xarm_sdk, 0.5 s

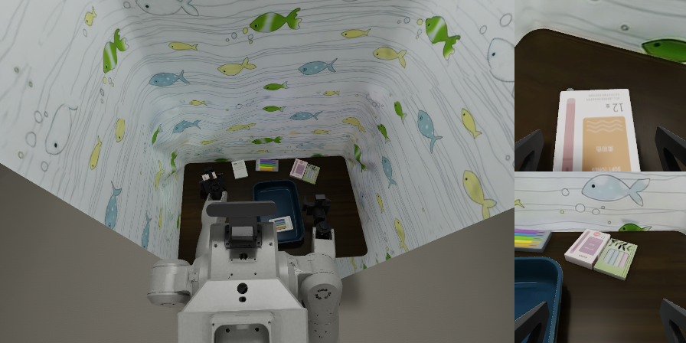R 423 -341 157, 93 0 -36, 1 -100 1, 89. L 594 201 55, 73 28 -62, 35 -94 -1, 89. Camera -90 -28 1421, 47 -2 -88, -3 -100 1
right.set_servo_cartesian([423.5, -341.1, 157.4, 178.9, -69.0, 1.3])
right.set_gripper_position(840)
left.set_servo_cartesian([594.4, 201.2, 55.2, -178.9, -51.5, 19.8])
left.set_gripper_position(841)

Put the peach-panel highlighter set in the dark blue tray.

right.set_servo_cartesian([423.5, -341.1, 157.6, 178.9, -69.0, 1.4])
left.set_servo_cartesian([599.3, 206.1, 35.2, -179.8, -50.8, 21.3])
left.set_gripper_position(850)
